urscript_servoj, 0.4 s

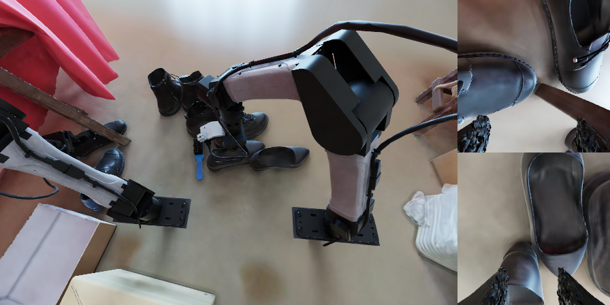R joints 51 118 81 -55 -2 -56, 228 35 167, -5 -1 -100, 96 28 -5, 38. L joints 71 109 58 -24 22 -42, 181 571 150, 44 8 -90, 84 32 44, 63. Camera -78 -1 719, 44 8 -89, 9 -100 -4
servoj([0.8847, 2.0587, 1.4085, -0.9546, -0.0372, -0.9792]) # right
rq_move(151) # right
servoj([1.2386, 1.9084, 1.0108, -0.4221, 0.3898, -0.7346]) # left
rq_move(85) # left

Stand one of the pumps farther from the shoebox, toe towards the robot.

servoj([0.9452, 2.2047, 1.5206, -0.9753, -0.0472, -1.0799]) # right
rq_move(149) # right
servoj([1.2102, 2.1170, 1.2769, -0.5502, 0.3114, -0.9617]) # left
rq_move(87) # left
